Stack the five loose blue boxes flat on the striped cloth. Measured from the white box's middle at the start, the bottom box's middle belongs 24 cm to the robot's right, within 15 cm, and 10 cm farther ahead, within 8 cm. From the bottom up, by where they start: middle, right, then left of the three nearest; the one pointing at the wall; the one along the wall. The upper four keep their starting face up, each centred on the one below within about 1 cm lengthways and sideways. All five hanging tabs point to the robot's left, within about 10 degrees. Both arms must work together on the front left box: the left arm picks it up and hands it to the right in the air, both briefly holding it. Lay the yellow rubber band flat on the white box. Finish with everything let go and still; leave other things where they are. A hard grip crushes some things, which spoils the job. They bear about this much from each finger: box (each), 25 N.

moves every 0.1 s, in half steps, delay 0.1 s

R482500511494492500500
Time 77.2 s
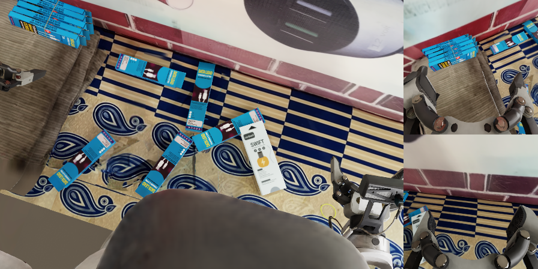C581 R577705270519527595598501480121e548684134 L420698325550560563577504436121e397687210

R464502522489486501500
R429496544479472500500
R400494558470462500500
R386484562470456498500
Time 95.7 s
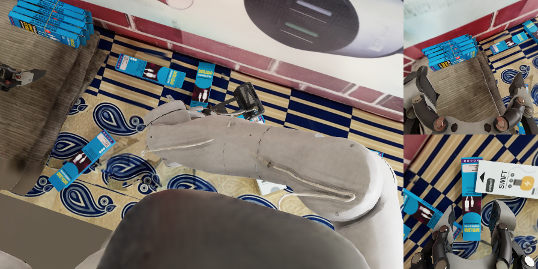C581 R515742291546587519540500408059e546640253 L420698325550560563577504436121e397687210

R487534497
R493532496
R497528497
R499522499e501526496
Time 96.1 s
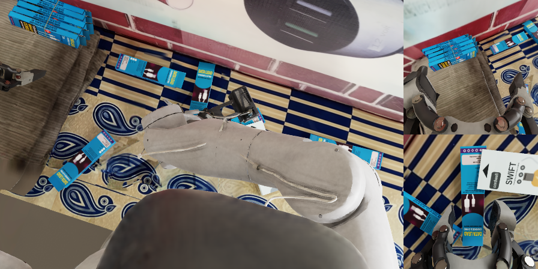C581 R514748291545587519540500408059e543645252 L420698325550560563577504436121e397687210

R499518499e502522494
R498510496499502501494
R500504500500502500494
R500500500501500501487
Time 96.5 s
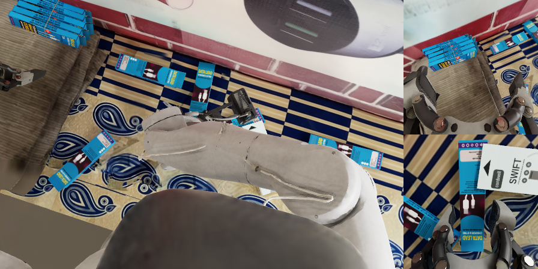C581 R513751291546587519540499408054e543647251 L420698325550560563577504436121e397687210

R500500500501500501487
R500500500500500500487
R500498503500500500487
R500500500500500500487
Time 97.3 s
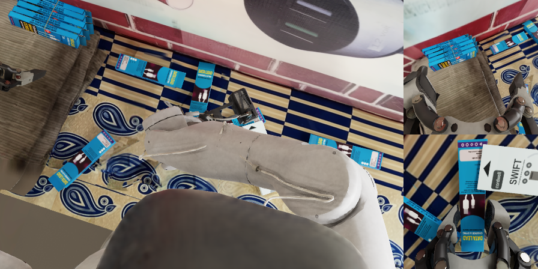C581 R513751291545587519539500408042e544647251 L420698325550560563577504436121e397687210

R495498509500474500504
R499498513500466500500
R502498515500464500500
R504494511500476497500e523498501
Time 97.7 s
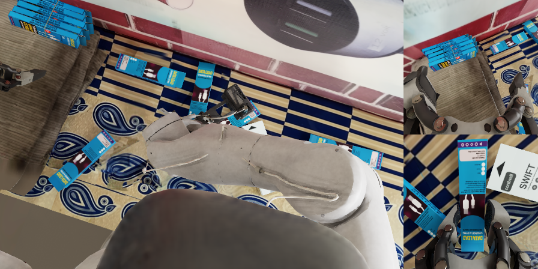C581 R511751293539587529559500419042e545645252 L420698325550560563577504436121e397687210

R505488507500488497500e521502500
R500472500
R501454499
R503464505
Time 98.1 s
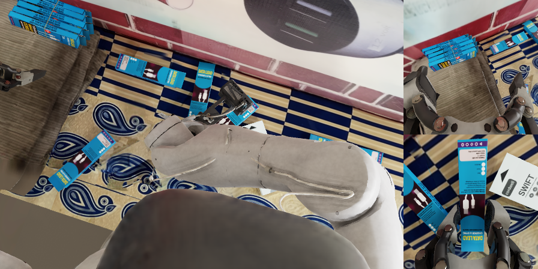C581 R511745293538587530563499423042e548643252 L420698325550560563577504436121e397687210

R503486505
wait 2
R503498503
hold
R519490493500506500500 L504504493
R536484486500512500500 L510508485499502501500
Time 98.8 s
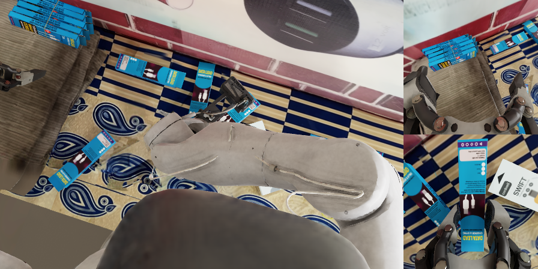C581 R513743292539587530562499422042e552640252 L420699325550560563577504436121e396686209

R571472474500526500500 L520514472496504502500e481482467
R597466463500536500500 L526520462495506503500e475476459
R615474458500540500500e568444493 L529526456492508506488
R618488455501540501500e563446489 L529522459493506505488
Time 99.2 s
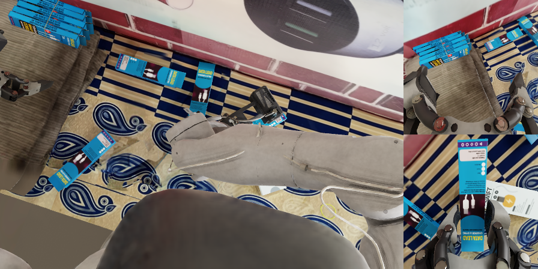C581 R529738285544588520543499409042e562635252 L425702318551563559574503433117e394684203

R624494457503540497500 L526520462495504503481
R625498453500542497500 L525520463495504503487e482476463
R623500451499542499500 L526520462495506503484e474468463
R622500450500542500500e576474466 L527524457495508506490
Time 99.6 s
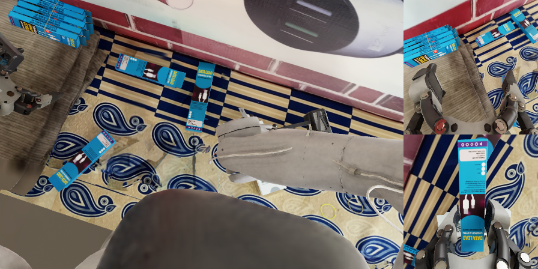C581 R553738276549587507515500401042e576628248 L430705311551565556572503431096e394681197

R618504452500542500500e570476463 L529524456493506505494
R615508455500540500500 L533522454495506503500e492478466
R584508465500530500500 L533524454493506505500e485472465
R557506475500520500500 L531526450492508506500
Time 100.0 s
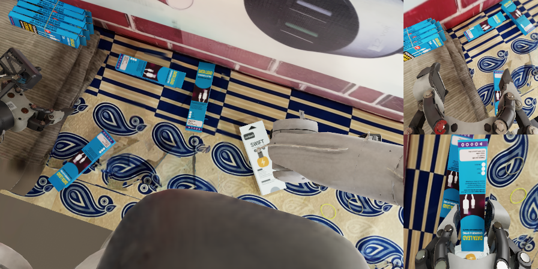C581 R575739268549587495489500401042e588625242 L436710303551569551569502428090e393678191

R523504489499508501500 L533524454493508505500
R510502495 L531522456495506503500
L524516467e486474480
L517510478497502500500e477470487
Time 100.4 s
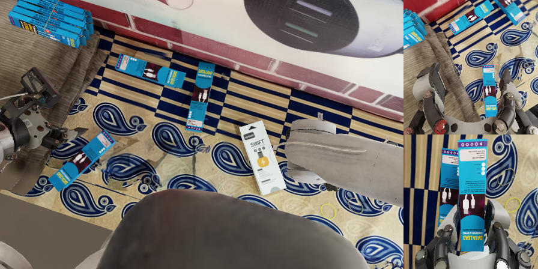C581 R578739266548587493486500401042e591625239 L441714295551572548567501426090e392675186

L506508484
L504504493
hold
hold
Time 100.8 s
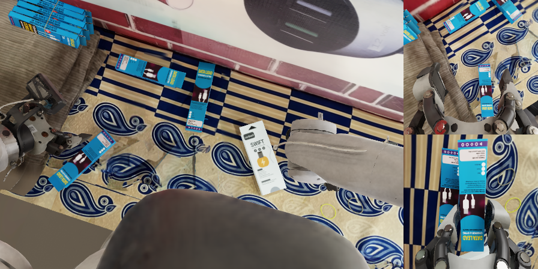C581 R578739266548587493486500401042e591626240 L442715293551573546566501425090e390672185

hold
R502504510500504500500
R504506517500506500500
R506512535501512499500
R507518546500516500500
R507522549500514500500
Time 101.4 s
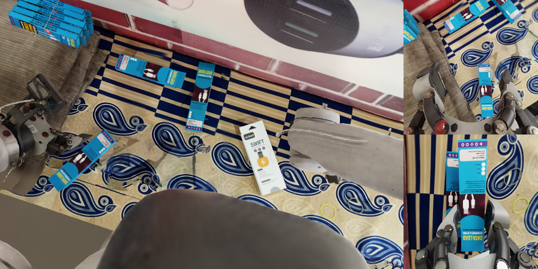C581 R580741272548587488477500403042e589628241 L442715293551573546566501425090e390672185

R507522544501512501500
R500522524500508500500e496540502
R498522511e503538497
R493520499
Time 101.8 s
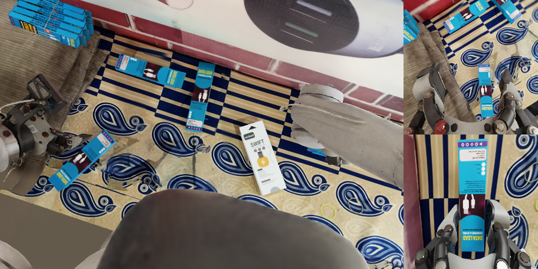C581 R581745278547587486472500404042e587633242 L442715293551573546566501425090e390672185

R497512497
R499506499500500500518
R497504500500500500518
R497502500500500500513
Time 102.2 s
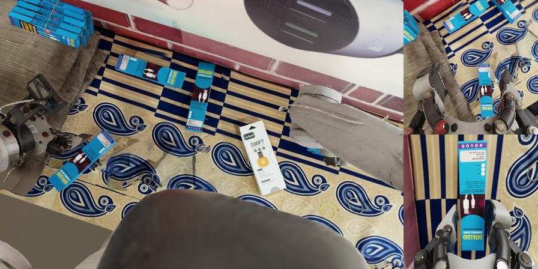C581 R581746278547587486471500404057e587636242 L442715293551573546566501425090e390672185

R496502499
R496502499
R496502499
hold
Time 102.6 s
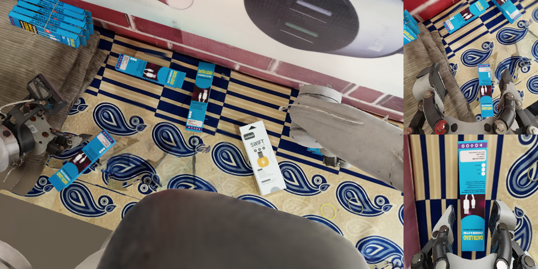C581 R581747278547587486471500404059e587636242 L442715293551573546566501425090e390672185

hold
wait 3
R500486500 L495514485
R500472500 L491530471
R497448503501494501500 L483554450499496501474
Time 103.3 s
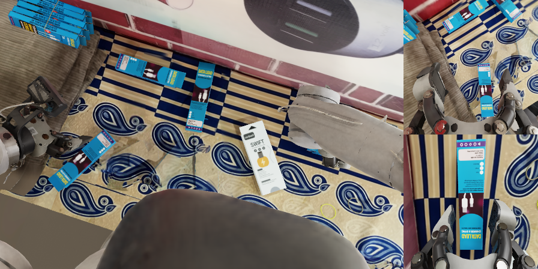C581 R581745278547587485472499404059e588634242 L442718291551572546565502424090e392670181

R496434504503488500500 L478568438497494500474e518460441
R485450505503468497500 L475582422496492499481e512446438
R476470506501448496500 L469592411496494502494
R467484498498440496500 L477574429496494499500
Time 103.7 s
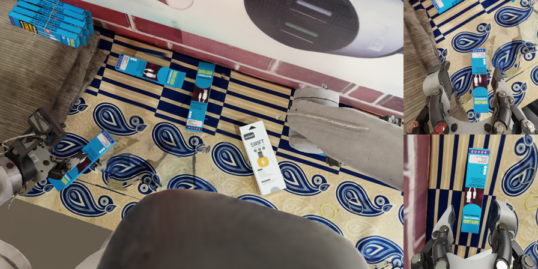C581 R577735279551586498493501400059e589627241 L437732278549572549568503427063e395664172

R467484498500440494500 L484550451496494499500e488464484
R467486498500440494500 L493522478e467466501
R469486496500440494500e485460505 L498512485
R470486498501442496500e487460502 L500502497
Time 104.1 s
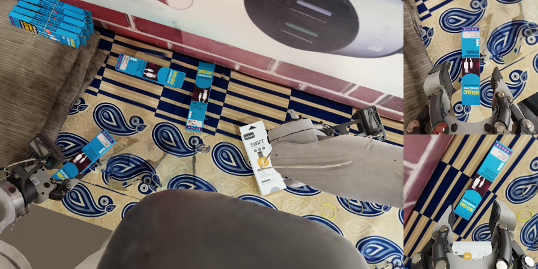C581 R570733279550584520536501407059e588622241 L435738272548573549570502428062e395659168

R472484499502440494500
R470484498501440496500 Le476484509
R470486495501442496500 Le472482510
R471484496504442496506 L500504494
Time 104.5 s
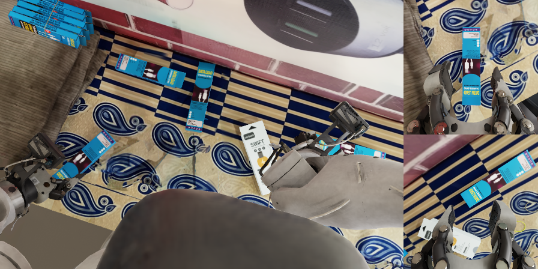C581 R562730279538582542573502431059e587615240 L435738272548573549570502428062e393657169

R473486495503442497506
R474486493501442496505
R477486496504444496500
R477486496504444496500
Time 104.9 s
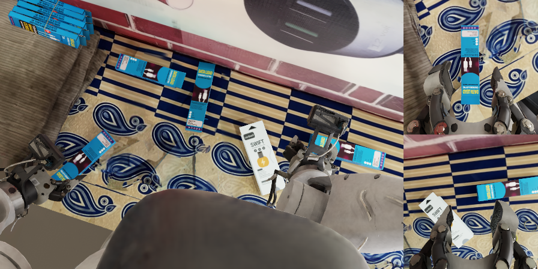C581 R554727279518580558595502468065e587609239 L435738272548573549570502428062e391656170

R477486496503442497500 Le483490507
R476484497504442496500 Le486490506
R479484500505444497500
R477486499504442498500e483466493
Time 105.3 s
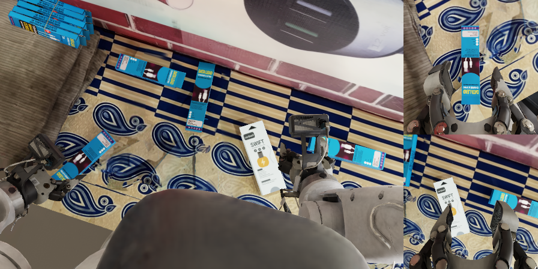C581 R546724278491577563599503511066e583601237 L435738271548573548570501428062e390656170

R482486500505442497500e483470493
R482486503505444497500
R480486504505444497500
R479486506507442498500
